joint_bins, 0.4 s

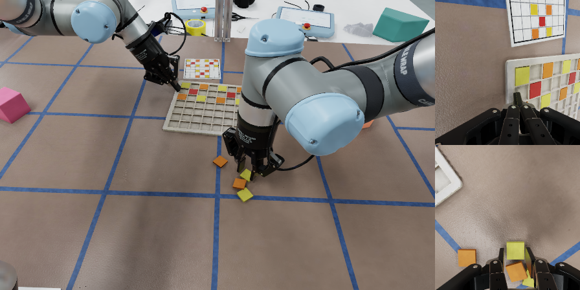R joints 113 -75 127 -144 -91 62, 368 -68 21, 1 0 -100, -63 -78 0, 33. L joints -87 -130 -89 -54 58 8, 670 129 20, -4 -54 -84, -7 -83 55, 0. Camera 14 7 500, 67 -1 -75, 3 -100 3

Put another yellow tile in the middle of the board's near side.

128 129 128 127 128 128 95 128 128 128 128 128 128 0
